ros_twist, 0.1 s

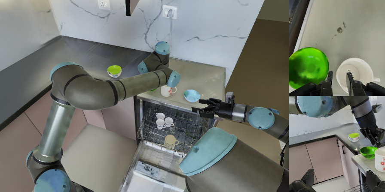R 544 -135 -408, 19 94 -29, 95 -25 -18, 88. L 797 108 -494, 39 4 -92, 17 -99 3, 26. Camera -83 -106 199, 68 26 -69, 36 -93 0

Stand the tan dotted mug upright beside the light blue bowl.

right_twist: {linear: {x: 0.000, y: 0.000, z: 0.000}, angular: {x: 0.00, y: 0.00, z: 0.00}}
right_gripper: {position: 0.088}
left_twist: {linear: {x: -0.002, y: -0.001, z: -0.003}, angular: {x: 0.00, y: 0.00, z: 0.00}}
left_gripper: {position: 0.026}
